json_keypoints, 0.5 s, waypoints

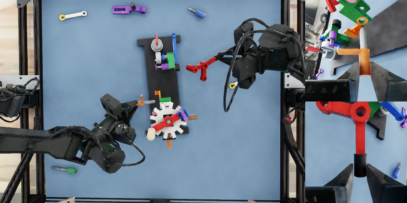R 134 -201 72, 21 67 -71, 79 30 53, 16. L -20 80 80, 59 -64 -50, -68 -6 -73, 14. Camera 4 2 697, -2 3 -100, 0 -100 -3
{"right": {"points": [108.9, -282.0, 156.6, 120.1, -206.8, 62.1, 148.6, -195.9, 81.0]}, "left": {"points": [-90.8, 156.6, 140.2, -31.7, 79.4, 67.9, -8.8, 81.3, 92.4]}}

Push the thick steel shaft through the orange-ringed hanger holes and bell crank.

{"right": {"points": [93.9, -278.5, 158.5, 101.6, -183.3, 85.2, 108.6, -173.6, 101.3]}, "left": {"points": [-90.8, 156.7, 140.3, -27.1, 79.8, 73.0, -13.5, 80.9, 87.6]}}
